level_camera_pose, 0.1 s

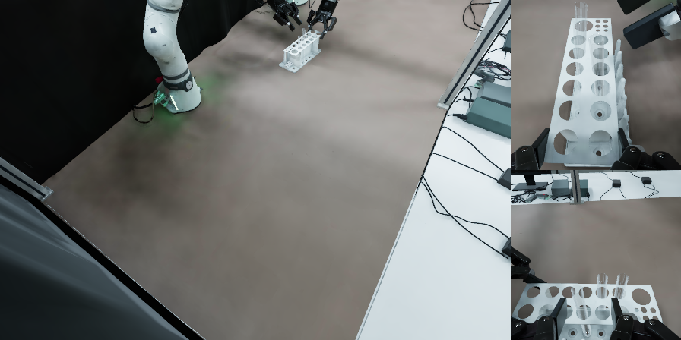R 141 695 1277, 62 57 -54, -65 0 -76, 52. L 243 772 1317, -43 75 -50, -75 1 66, 72. Camera 859, -6 83 56, 100 7 0
R535674569562557446435500424052 L561693579457575450425501566072

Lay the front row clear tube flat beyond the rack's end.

R535675570562558446434500425052 L561694577456574450424500566031
